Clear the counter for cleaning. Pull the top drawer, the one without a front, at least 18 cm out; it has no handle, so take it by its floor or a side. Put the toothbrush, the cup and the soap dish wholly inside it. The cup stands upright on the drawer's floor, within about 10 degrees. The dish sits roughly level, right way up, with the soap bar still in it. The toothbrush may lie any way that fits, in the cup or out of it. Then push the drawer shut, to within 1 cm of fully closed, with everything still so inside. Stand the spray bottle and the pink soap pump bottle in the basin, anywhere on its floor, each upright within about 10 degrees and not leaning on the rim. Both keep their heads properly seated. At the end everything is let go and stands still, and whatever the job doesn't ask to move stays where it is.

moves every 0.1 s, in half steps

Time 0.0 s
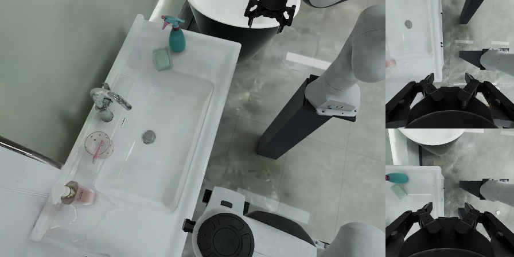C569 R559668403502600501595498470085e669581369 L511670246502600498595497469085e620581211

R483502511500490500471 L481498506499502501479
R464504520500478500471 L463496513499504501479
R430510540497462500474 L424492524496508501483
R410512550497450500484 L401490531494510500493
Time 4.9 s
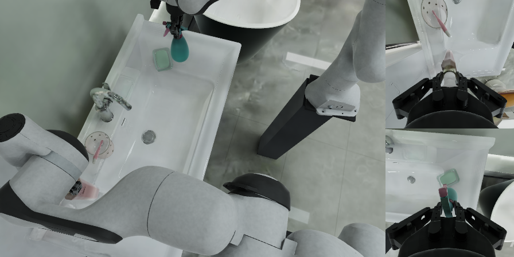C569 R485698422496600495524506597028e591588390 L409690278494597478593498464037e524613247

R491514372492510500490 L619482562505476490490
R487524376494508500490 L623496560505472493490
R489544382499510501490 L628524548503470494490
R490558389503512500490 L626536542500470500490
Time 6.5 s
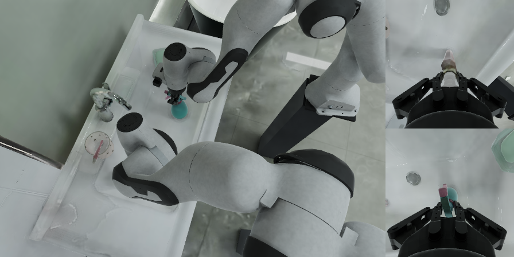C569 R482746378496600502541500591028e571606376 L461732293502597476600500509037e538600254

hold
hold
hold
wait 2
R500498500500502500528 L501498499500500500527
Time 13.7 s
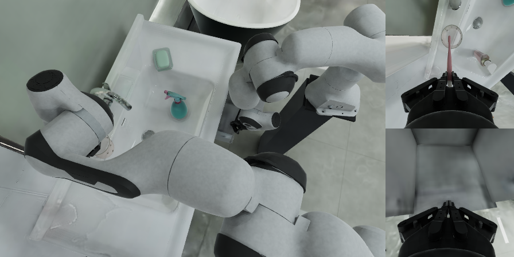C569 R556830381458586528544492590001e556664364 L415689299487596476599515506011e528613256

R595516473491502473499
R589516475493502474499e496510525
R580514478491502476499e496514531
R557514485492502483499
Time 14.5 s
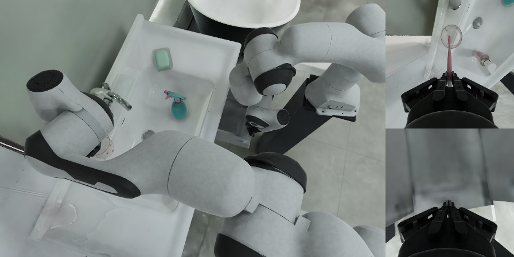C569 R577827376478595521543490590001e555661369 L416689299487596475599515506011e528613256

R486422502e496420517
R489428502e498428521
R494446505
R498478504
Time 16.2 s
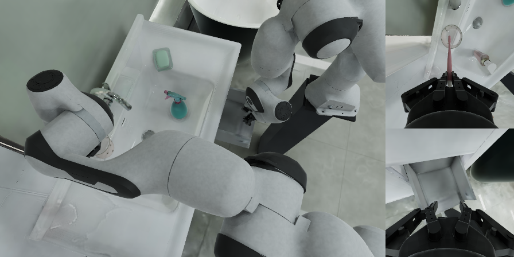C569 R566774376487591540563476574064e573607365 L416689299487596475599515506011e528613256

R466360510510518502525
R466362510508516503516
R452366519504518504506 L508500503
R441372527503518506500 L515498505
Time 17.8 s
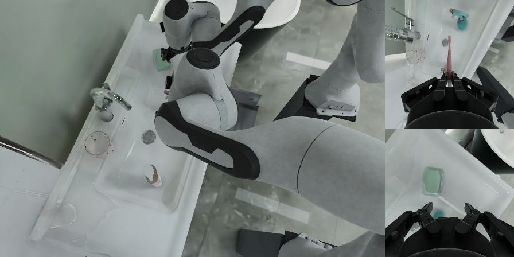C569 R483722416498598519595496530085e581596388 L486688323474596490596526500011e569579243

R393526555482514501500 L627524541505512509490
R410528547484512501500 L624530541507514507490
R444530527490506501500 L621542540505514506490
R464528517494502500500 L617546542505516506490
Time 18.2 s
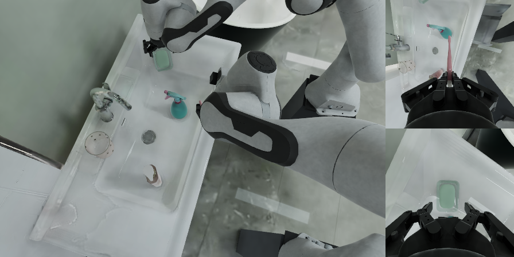C569 R466729424498600510597500523085e570610395 L514696331469595497595531491011e576577241

R487514507 L613558543505516506490
R496502501 L609568541507516505490
R501494501 L597586544505516506490
R503498503 L590594548507516505490
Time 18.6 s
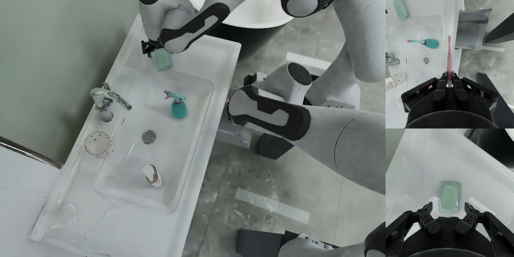C569 R465730425498600509597500523085e569612396 L537711340466594505592534480011e576580249

R503500503 L576604553507514505490
R503500503 L563608554507510505490
L549616559508502506490
L544620563511498506490
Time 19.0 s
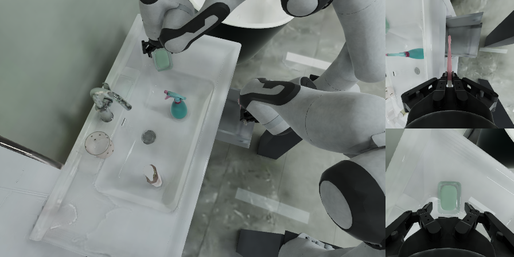C569 R465730425498600509597500523085e569612396 L551735349464593510590537478011e572591268

L528622566512494508490
L517624569515488508490
L506626568515484508490
L503628568515482508490
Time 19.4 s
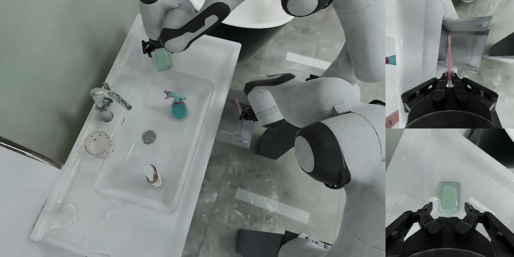C569 R465730425498600509597500523085e569612396 L555762361458590515590543491011e574613288

L492628565514478509490
L485628563515476511490
L478632556515476511490
L475632550514478509490
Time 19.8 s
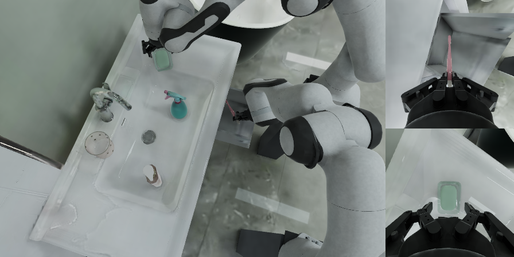C569 R465730425498600509597500523085e569612396 L551789372449585515586550511011e577641300

L472634534511480509490
L468634521511482509490
L471612507508490506490
L474590502506496503490
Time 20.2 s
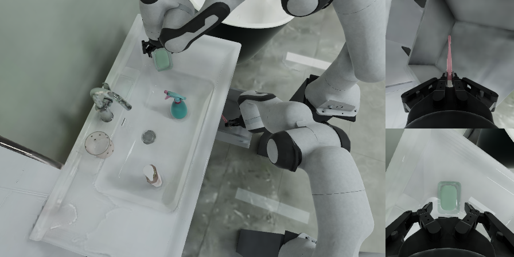C569 R465730425498600509597500523085e569612396 L545815373443581514582553523011e578668300

L479554503
L481540506
L490528507
L494522505
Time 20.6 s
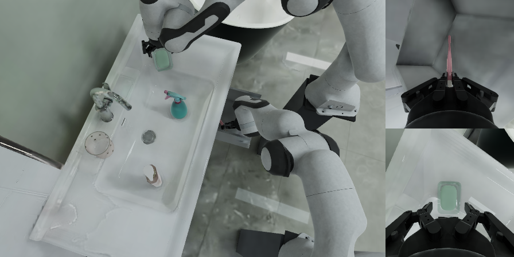C569 R465730425498600509597500523085e569612396 L541823373443581514581553524011e576678298

L498512504
L500504503
hold
hold
hold
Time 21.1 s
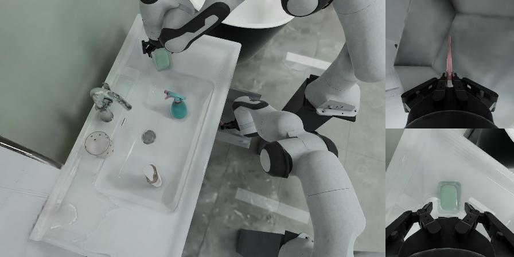C569 R465730425498600509597500523085e569612396 L541823374443581514581553524011e576680298

R500522503 L503502500500500500528
R498546507500504500500 L503500500500500500528
R497558508 L510488499500500500526
R495550507 L519474497500500500517
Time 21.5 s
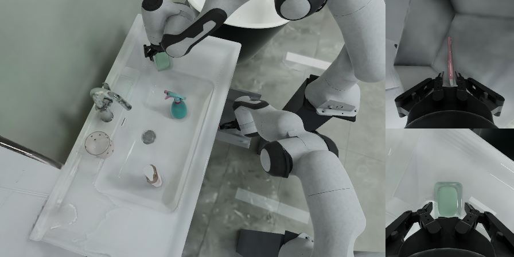C569 R466739426498600509598500521085e567617397 L542822374443581514582553524035e576677298

R496528504 L536438497494504500507
R497522503 L550414501486506499500
R497520503 L546388506473514497500
R497520503 L535380509465520494500
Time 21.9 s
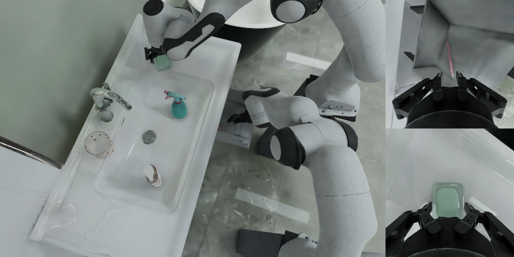C569 R466744427498600509598500521085e565619398 L552803376445583508583555509038e578658301

R496510501 L516376488467522487500
R496504501 L504376469468524483500
R497500500500500500460 L495380442474526481500
R499504499500500500460 L491380435477524481500
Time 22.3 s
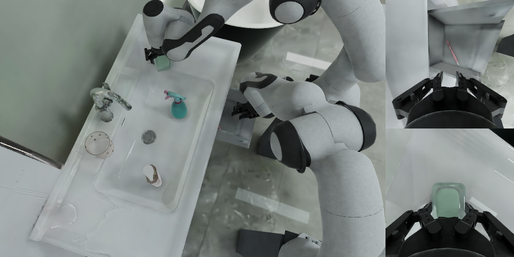C569 R465744427498600509598500521078e565620398 L552777370455589499588544482038e570631296

R500504500500500500460 L485384424481524479500
R499504501500500500460 L480386426481522479500
R500502500500500500460 L471390424482518481500
R500502500500500500460 L468392424484516482500
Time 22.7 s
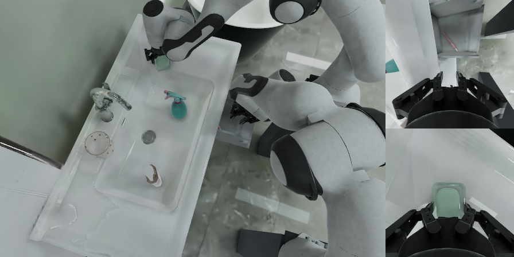C569 R465744427498600509598500521073e565620398 L546753355467594493588528463038e561608281

R500482500 L458398427488510487500
R500464500 L448404431491506490500
R500440500 L425420442493504495500
R503432500 L406432451
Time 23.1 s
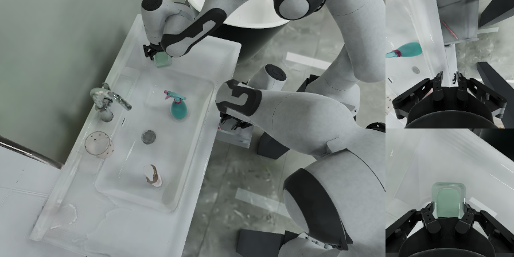C569 R465736427498600509598500521073e567617398 L532733342471595489588521457038e559593265

R503460500 L390450457499504499500
R504490499 L384458463500506497500
R501506499 L380464467500510497500
L380464469499512496500
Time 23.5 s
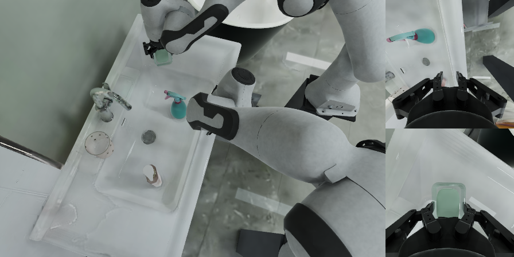C569 R465734427498600509598500521073e568614398 L506724334472595490585520452038e555589256

R497492500 L379468472499514496500
R500494500 L377470472499516496500
L375474474497516494500
L376476475496518493500
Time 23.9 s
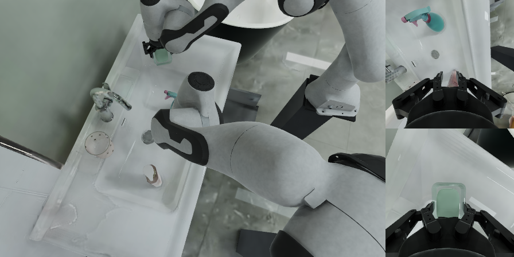C569 R465733427498600509598500521073e568614398 L479717327474596492579516441038e548591251

L375476476495518494500
L375476476496518496500
L374480475496518496500
L372480473496518496500
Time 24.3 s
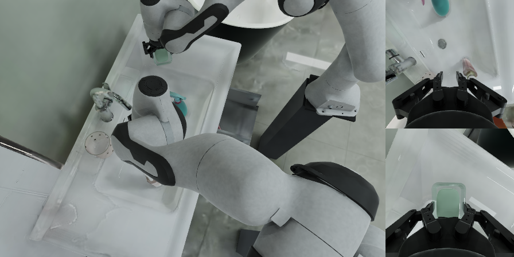C569 R465733427498600509598500521073e568614398 L451711321475597492570512430038e538597249

L374484475495520494500
L375488476495520494500
L393498481496514496500
L411504486497512497500
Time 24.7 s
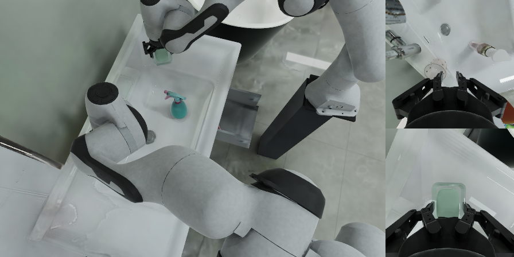C569 R465733427498600509598500521073e568614398 L427710315477597492561508421038e527608248

L445512493497508497500
L463516496499504499500
L485512498
L496504501
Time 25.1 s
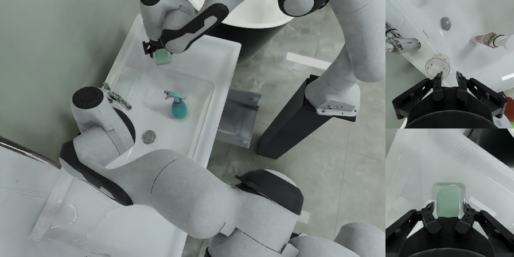C569 R465733427498600509598500521073e568614398 L420712314478597492558506419038e523614249

hold
hold
hold
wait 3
R513500493500504500490 L494522500
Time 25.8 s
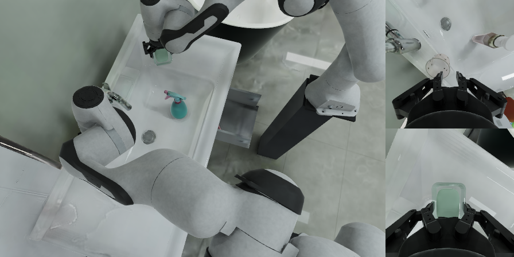C569 R466733427498600509598500521073e569613398 L420712314478597491558506419038e523615249

R526498487500508500490 L487544498
R558496468501516499490 L482566498
R582496457503522497490 L479568498
R611494444504528499490 L483546499
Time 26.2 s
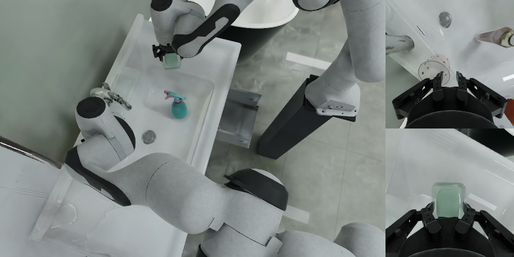C569 R479733419502600509600498507073e575604394 L417725313478597492558506419038e520621250

R624492440504532499490 L489530500
R631492439503532497490 L493512501499500501462
R629492439503532497490 L496506501500500500462
R626494442506530497490 L497502503500500500466
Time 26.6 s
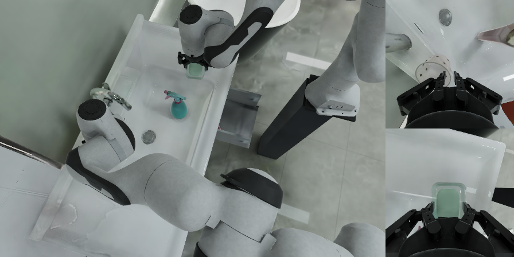C569 R507731406507599510598495482073e588590387 L416727313477597491558506419019e519624251

R628494442504528496490e569450463 L497500500500500500476
R627494443503528497490 L499502499500500500486
R627496443502528496490 L500502500500500500494
R628508447502526496490 L500490500500500500494
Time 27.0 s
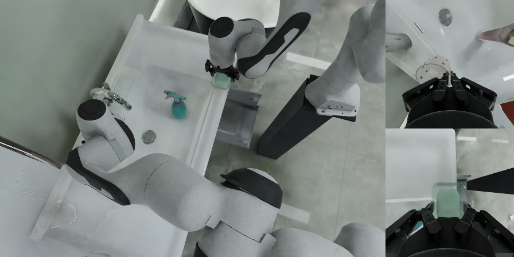C569 R535730394513599510592491462073e602581381 L416727313477597491558506419006e519624251

R625518450502524496490 L500478500500500500494
R612546454501528499490 L500458500
R601566456501530501490 L501446499
R584594458501536504490 L503450497
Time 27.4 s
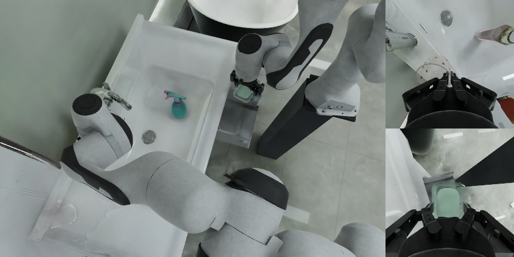C569 R559741384517598507581490442073e603581379 L416719313477597491558506419006e521621251

R575608458501542507490 L504458499
R560618464501546507490 L503480500
R551620470501546507490 L503494500
R533618480502548509490
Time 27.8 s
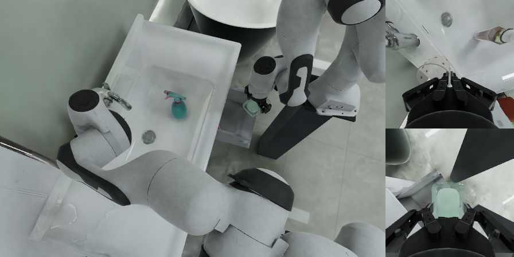C569 R573765377514599503556495417073e579599375 L416715313477597491558506419006e521618250

R525618485504548507490
R511624506503554506490
R499630520503560506490
R481632545500562506490
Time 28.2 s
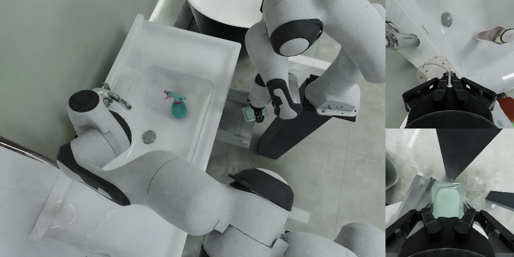C569 R576791381511599501516500401073e560629380 L416715313477597491558506419006e521618250

R472630553500562503490
R461626558500556503490
R461624558500550503490
R473610536500532500490
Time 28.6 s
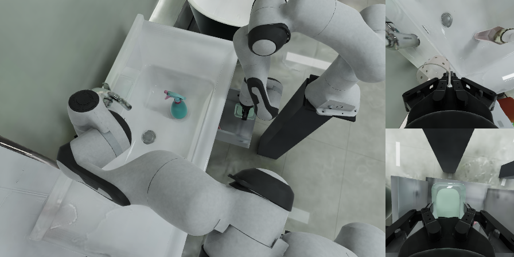C569 R570817393509600498477500403073e557654397 L416715313477597491558506419006e521618250

R482596519500518500490
R489568502500508500490
R494552497
R499532499
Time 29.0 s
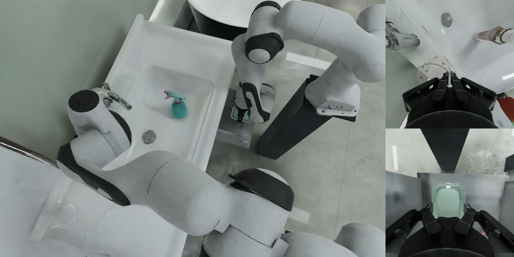C569 R568830395509600498471501404073e558667399 L416715313477597491558506419006e521618250

R499524499
R499512499
R500506497
hold
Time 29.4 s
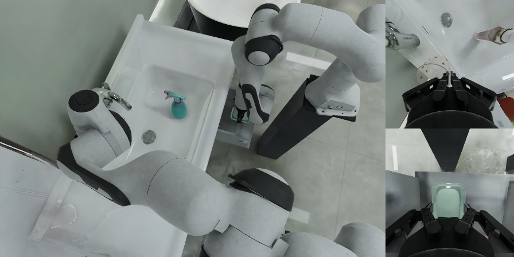C569 R568832395509600498471500404073e558669399 L416715313477597491558506419006e521618250

hold
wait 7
R499500499500502500514
R499498499500502500512
R500498500500500500512
